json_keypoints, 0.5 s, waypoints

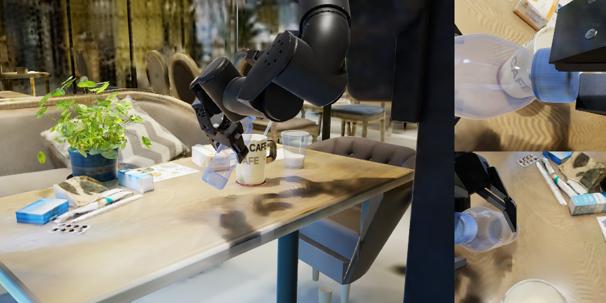R 257 130 228, 14 56 -82, -12 -81 -57, 57. L 273 192 119, 32 -57 -75, -95 -17 -27, 63. Camera -578 1040 402, 70 -68 -23, -70 -71 0
{"right": {"points": [239.6, 62.8, 325.7, 261.5, 161.0, 249.8, 252.1, 98.4, 205.4]}, "left": {"points": [234.9, 260.9, 209.8, 233.9, 184.7, 108.1, 312.8, 199.0, 130.7]}}

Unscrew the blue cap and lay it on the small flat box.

{"right": {"points": [240.5, 67.1, 317.6, 259.2, 142.1, 225.3, 257.1, 125.8, 213.8]}, "left": {"points": [234.8, 260.8, 209.8, 253.4, 188.3, 113.7, 293.1, 195.4, 125.1]}}
